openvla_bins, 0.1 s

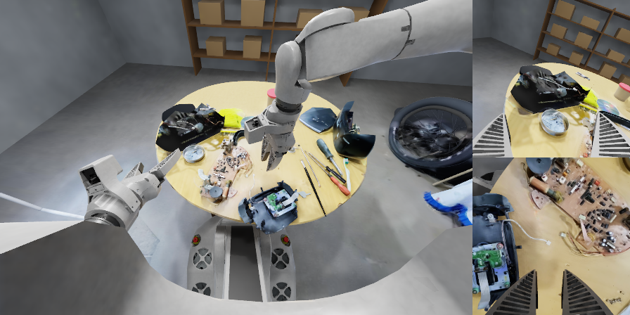R 106 19 594, -4 59 81, -31 -77 55, 36. L -229 6 515, 1 -47 89, 94 -30 -17, 119. Base. Head 0 50. Camera 572, 0 -64 -76

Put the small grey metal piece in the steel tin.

151 139 127 126 133 130 79 128 128 128 128 128 128 253 128 128 128 128 128
